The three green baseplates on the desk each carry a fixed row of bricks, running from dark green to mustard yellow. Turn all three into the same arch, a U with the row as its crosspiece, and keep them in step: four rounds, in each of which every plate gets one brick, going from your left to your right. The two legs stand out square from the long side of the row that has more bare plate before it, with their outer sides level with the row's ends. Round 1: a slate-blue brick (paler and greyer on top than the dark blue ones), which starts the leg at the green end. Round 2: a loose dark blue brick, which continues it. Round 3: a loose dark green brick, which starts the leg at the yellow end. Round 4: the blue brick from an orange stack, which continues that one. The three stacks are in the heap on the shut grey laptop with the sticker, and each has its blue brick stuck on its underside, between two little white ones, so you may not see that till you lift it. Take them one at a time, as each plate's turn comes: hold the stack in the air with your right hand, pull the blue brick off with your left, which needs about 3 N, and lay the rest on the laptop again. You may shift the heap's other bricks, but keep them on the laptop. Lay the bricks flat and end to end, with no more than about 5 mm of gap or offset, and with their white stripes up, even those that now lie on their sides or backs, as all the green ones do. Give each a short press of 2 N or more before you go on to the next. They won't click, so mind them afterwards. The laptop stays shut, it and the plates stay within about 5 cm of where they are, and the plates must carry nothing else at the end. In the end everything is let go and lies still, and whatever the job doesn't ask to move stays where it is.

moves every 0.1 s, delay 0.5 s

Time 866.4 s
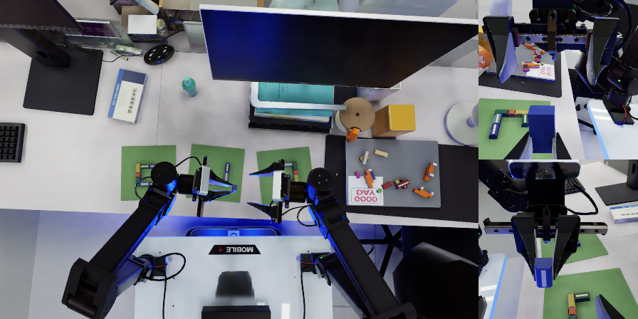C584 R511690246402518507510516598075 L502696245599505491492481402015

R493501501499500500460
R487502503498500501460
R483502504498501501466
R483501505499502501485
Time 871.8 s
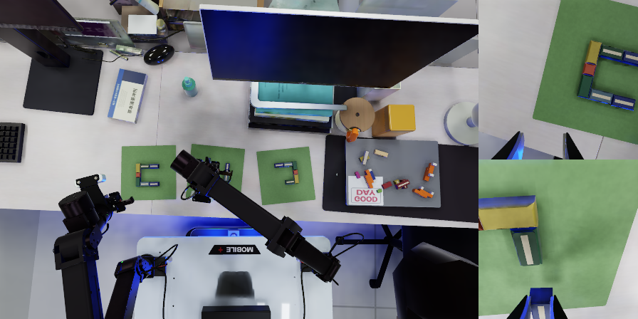C584 R479737265501597524400498510014 L409714241489591541597500526027

R503500499
hold
R502501499
hold
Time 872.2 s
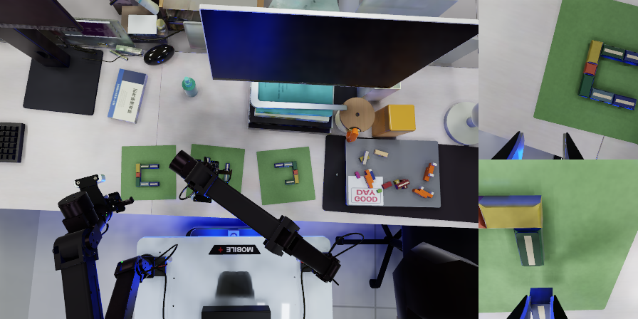C584 R479737265502597523400500508014 L409713240489591541596500527027

hold
hold
hold
R500507499501501501490
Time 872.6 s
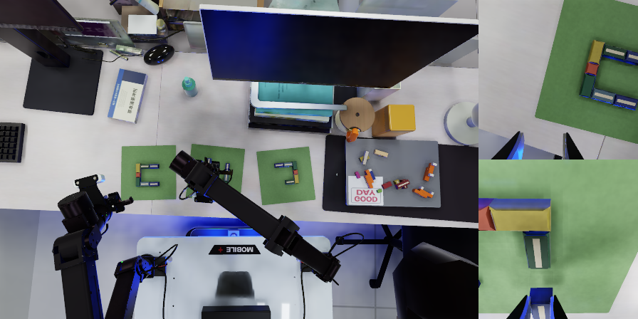C584 R480737265503597523400501508014 L408713240488591540596500527027

R500513498502502501490
R498508499503502502490
R496499501503502503490
R496498498502501502490
R497498495
R497500495
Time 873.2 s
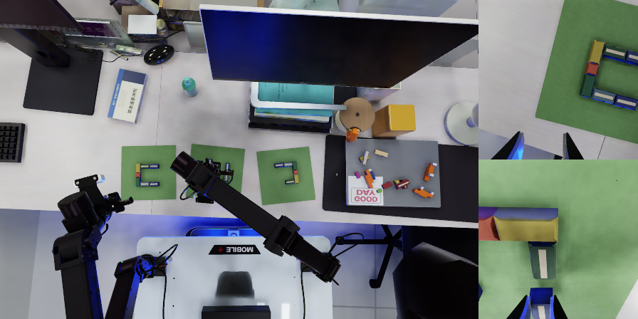C584 R481740264505597522400503508014 L408713240488591540596500527027

R497503497
R498502499
R498502499
R498502498
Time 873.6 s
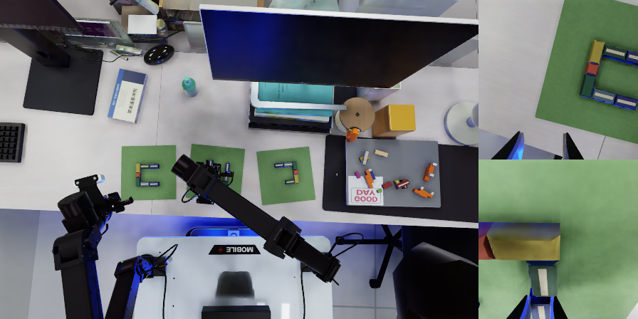C584 R481741263505597526400503508014 L408713240488591540596501527027

R498501499
R498502499
R498502498
R498501499
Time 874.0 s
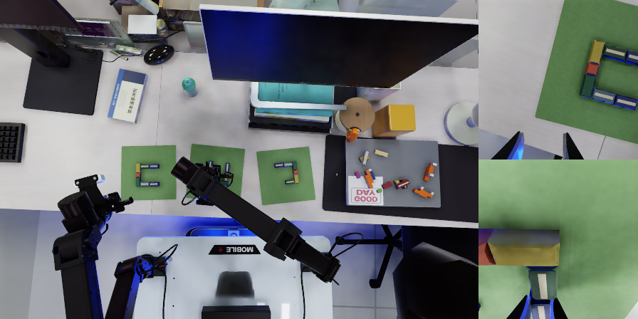C584 R481741263504596526400502508014 L408713240488591540596501527027

R498501499
R498501499
R498501499
R498501499
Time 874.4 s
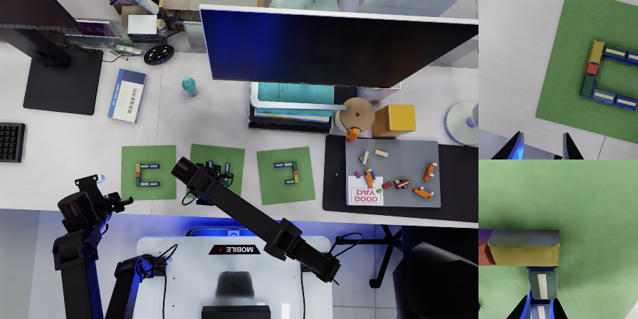C584 R481741263504596527400502508014 L408713240488591540596501527027

R498501499
R499501499
hold
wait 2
R501501499499500500515
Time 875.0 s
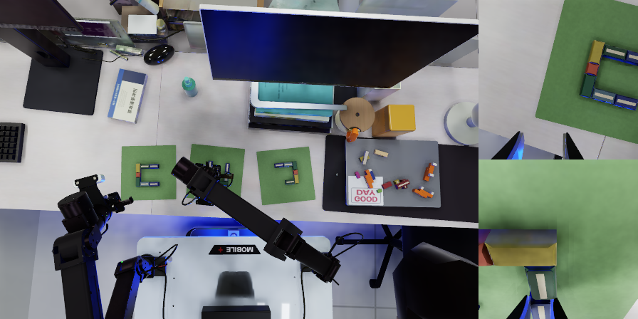C584 R480741263503596526400501509014 L408713240488591540596501527027

R500501499499500500515
R501501499500500500512
R503498503
R502496504
R502496503
R502497503
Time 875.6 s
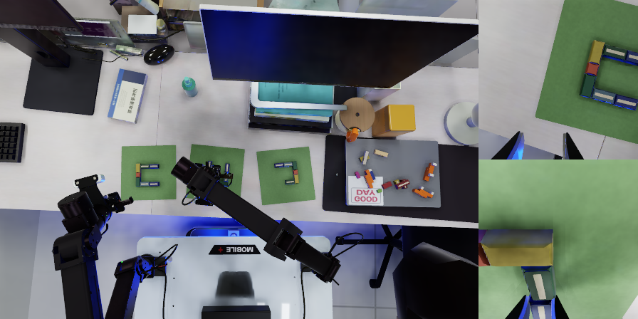C584 R479742262502597524400500508026 L408713240488591540596501527027

R501487502
R500478501
R499481500
R500490500
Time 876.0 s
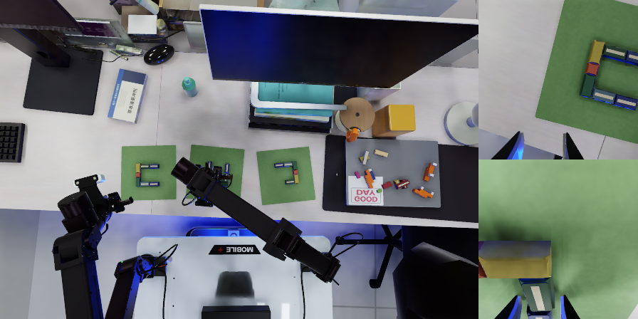C584 R480743261502597524400500508027 L408713240488591540596501527027

R500497499
R499498500
R499498500
R499498500
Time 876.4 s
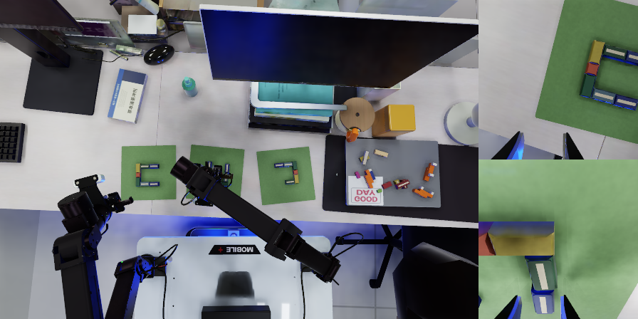C584 R480739262503597525400501509027 L408713240488591540596501527027

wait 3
R499500506500500500473
R500501513500500500473
R501510510500500499485
R504520504
R503523497497499497500
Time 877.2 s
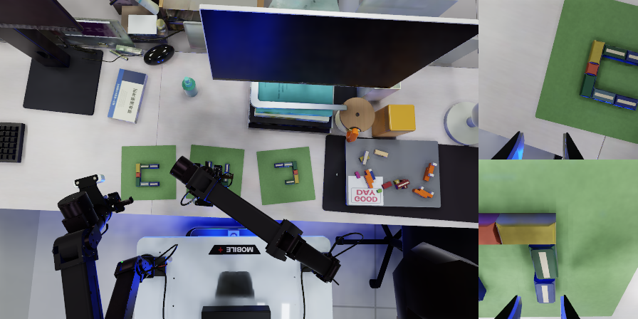C584 R480737262503597525400501509027 L408713240488591540596501527027

R502524495496499497500
R502518496496499498500
R501513497497499499500
R501513496497499499500
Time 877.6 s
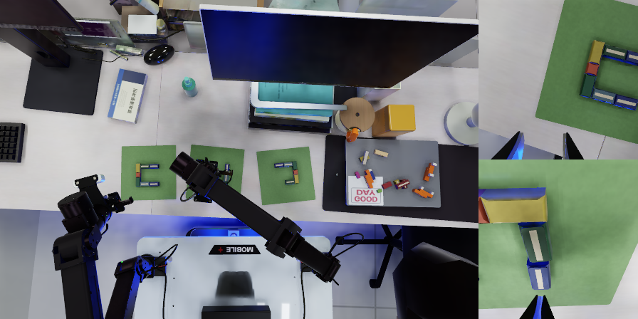C584 R480737265502596526401499510000 L408713240488591540596501527027

R501513496497499499500
R500506499499499500500
R498500501500499501500
R499494501
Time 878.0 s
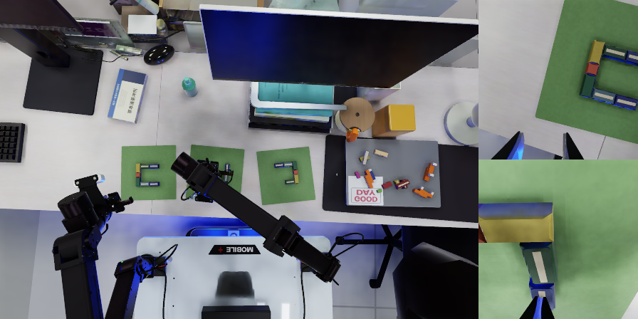C584 R480740265504597525401501510000 L408713240488591540596501527027

R499488501
R500492500
hold
R502503498
R501503499
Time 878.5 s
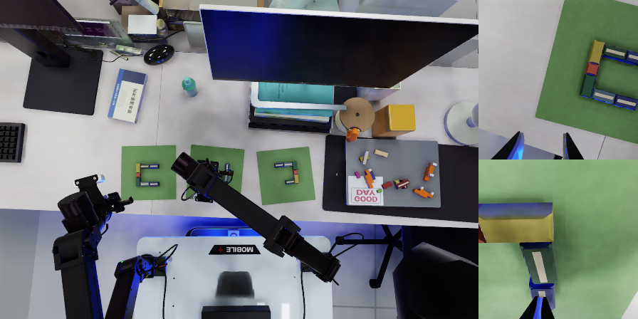C584 R480740265503597526401501510000 L408713240488591540596501527027

R501503499
R501503499
R501503500
R501502500
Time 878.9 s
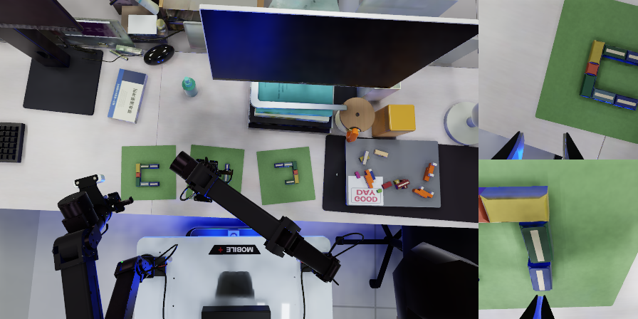C584 R480737266503596526401500510000 L408713240488591540596501527027

R500502500
hold
hold
hold
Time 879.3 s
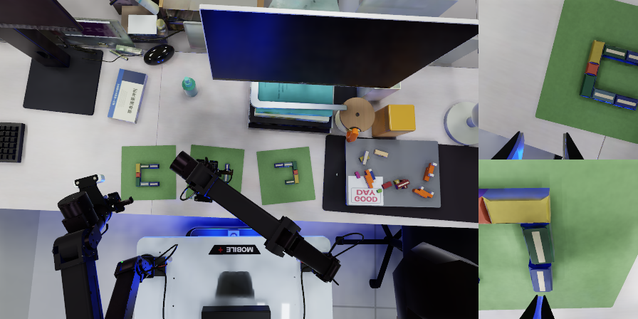C584 R480737266503597526400500510000 L408713240488591540596501527027

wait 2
R508491497500503500528
R517482494499506501528
R541479490497516504520
R560480489496525507500
R570487491496533509500
R570492491496536510500
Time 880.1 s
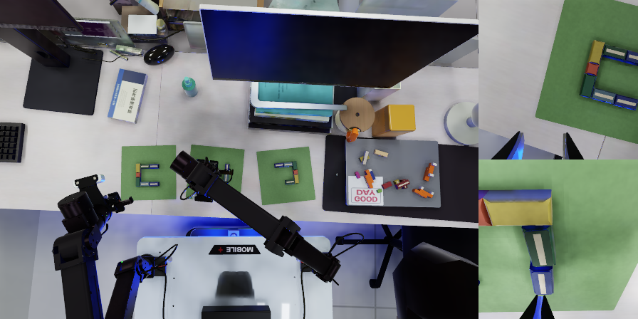C584 R481738265504597525400501510008 L408713240488591540596501527027

R568494488496539511500
R568494488496542512500
R567495489496544513500
R567496488497545514500
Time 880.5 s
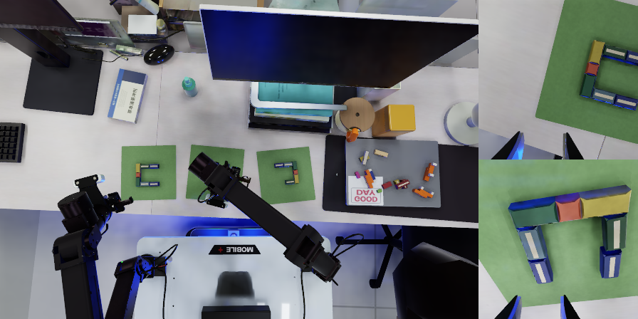C584 R502731260505598518406499535027 L408713240488591540596501527027

R565496488498545514500
R564496489499545514500
R563497490500544515500
R564497489500544515500
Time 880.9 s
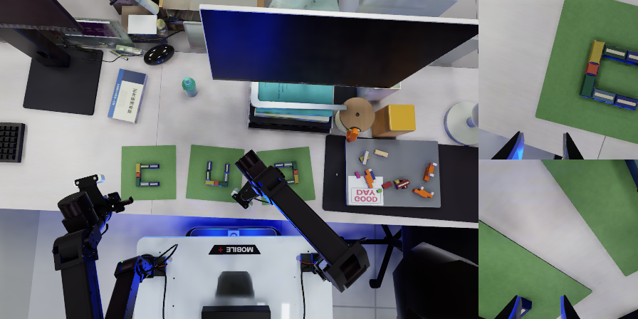C584 R526729256501599511431493572027 L408713240488591540596501527027

R563497489501543514500
R562497490502542514500
R562497490504539514500
R561497491505537513500
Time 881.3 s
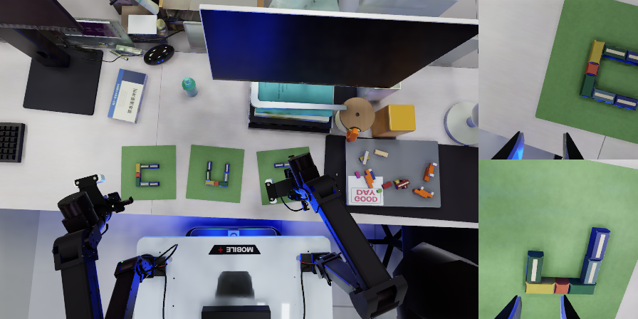C584 R556728251490599511490488599027 L408713240488591540596501527027

R562497491506535512500
R565497491506534512500
R568499491507532511500
R569501492508529510500
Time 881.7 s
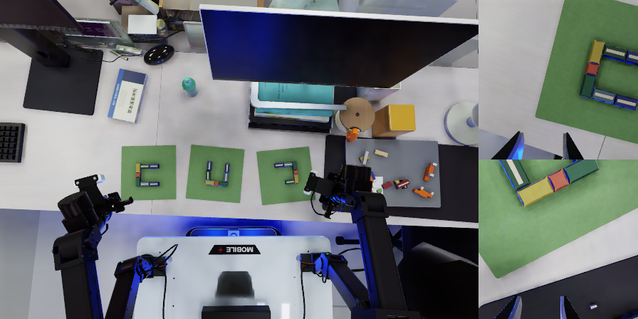C584 R582727246483596521546489588027 L408713240488591540596501527027

R554506498507521507500
R538511502506514505500
R517507505504507503500
R507501504503503501500
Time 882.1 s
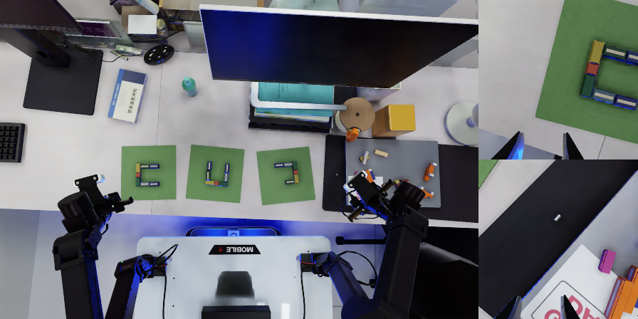C584 R608726242483592534583494556027 L408713240488591540596501527027

R501498504
R500499503
R500499503
R500498503
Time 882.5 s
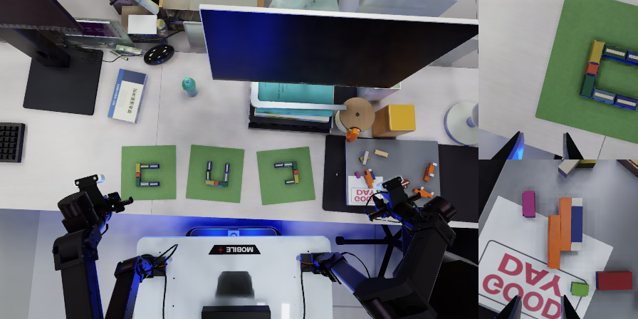C584 R624730241485589542593498537027 L408713240488591540596501527027

R500499502
hold
hold
hold
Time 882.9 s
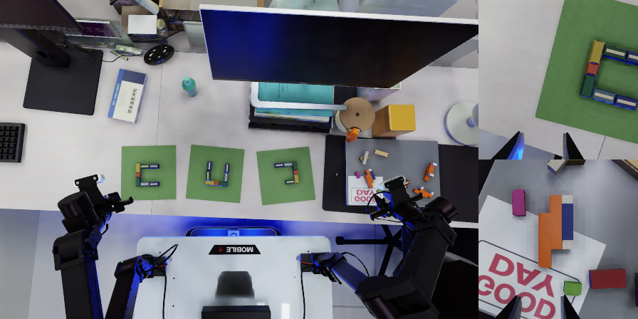C584 R624730241485589543593497537027 L408713240488591540596501527027

hold
R499507503501500501500
R497513507502499502500
R496518509502499503500
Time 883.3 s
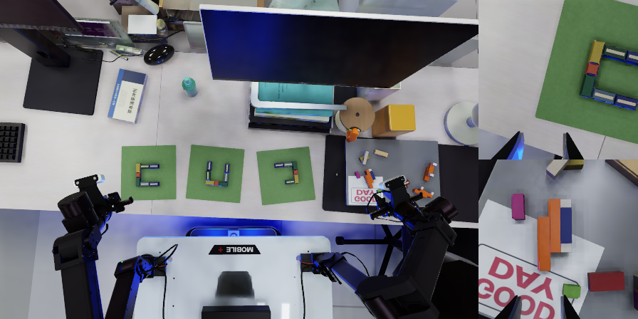C584 R624729242485588544593497537027 L408713240488591540596501527027

R496518509
R496515508
R497512507
R498508504
R499506502
R499503501
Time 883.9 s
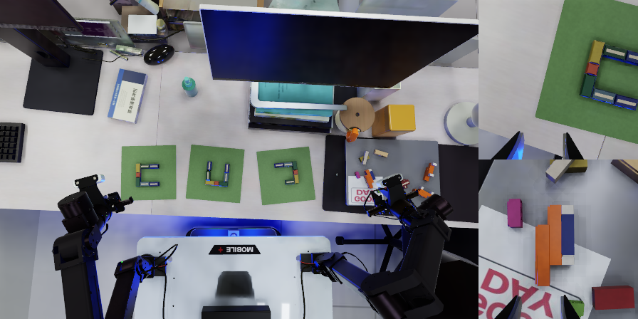C584 R623735245482587546593499537027 L408713240488591540596501527027

R499503500
R499502499
R499502498
R499502498
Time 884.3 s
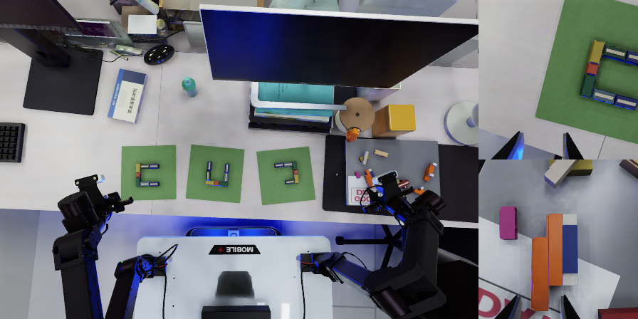C584 R622738247482587547593499537027 L408713240488591540596501527027

R499502498
hold
hold
hold
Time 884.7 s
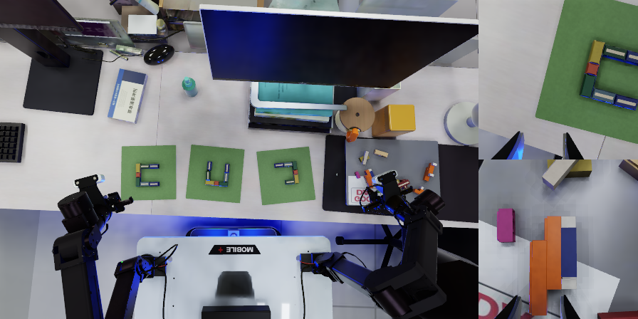C584 R622738247482587547593499537027 L408713240488591540596501527027

R500500500500500500473 L517499501502509501500
R500499501500500500473 L533498502503517503500
R500499501500500500486 L550497503506529505500
R500499500500500500490 L557497504509536506500
R500491498500500500490 L557496505511540507500
R500482496500499501490 L554496506512540508500
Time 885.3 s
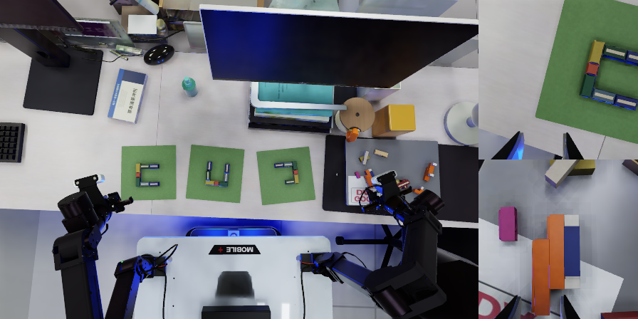C584 R622739247482587546593499537015 L410713240488590541597501525027

R481471495501496502490 L551496506514540508500
R460466494502492505490 L550496505515540508500
R440472496502488508490 L549495505517540508500
R431480497501486510490 L550495505518541507500
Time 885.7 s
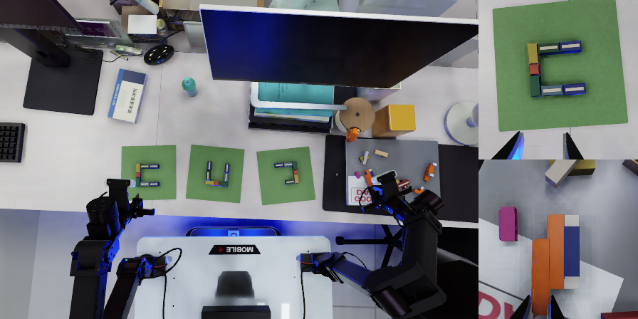C584 R622738246482587546593500537011 L431712241504585552598506481027

R428486498500484511490 L550495505520540507500
R429486499500484512490 L550494504521540506500
R430487498498484512490 L551493504522540506500
R430487498497484512490 L551493503523540505500
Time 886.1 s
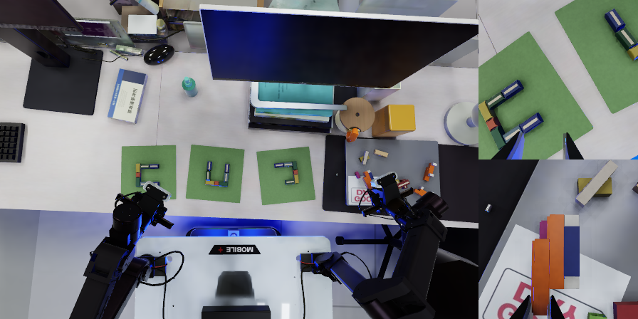C584 R611727245476586546590502544011 L449711243524577559576522439027

R430487498496484512490 L553493503525539504500
R430487498496484512490 L554492502526539503500
R431486499495485511490 L556491502528538501500
R432485501495486510490 L558491501529537500500
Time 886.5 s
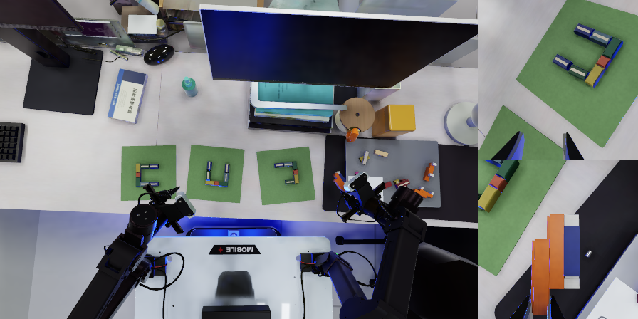C584 R584722244456582537576512564011 L467710244548567557536544418027

R432485501494487509490 L564489503531536498500
R431486501494488508490 L567489503531536497500
R444488501496491507490 L557492503526528496500
R457490502497495505490 L545495502520521496500
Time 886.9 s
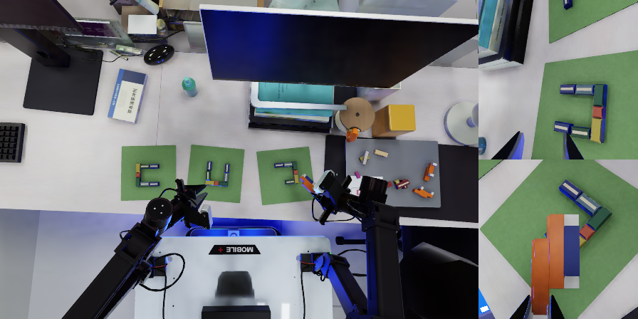C584 R558718242440577520557524578011 L486710245569556546495567426027

R478493502498498503490 L525496501512512496500
R491495502 L510495499506506497500
R498497501 L503494497502503498500
R498497501 L502496497
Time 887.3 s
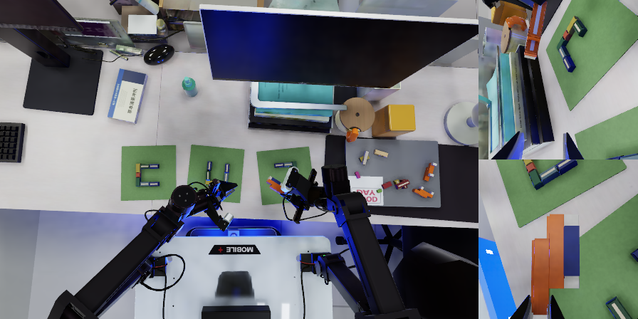C584 R536715242433574504542533585011 L506710247584544531472585455027

R498497501 L502496498
R498497501 L502497497
R498497501 L501498498
R499498500 L501498499
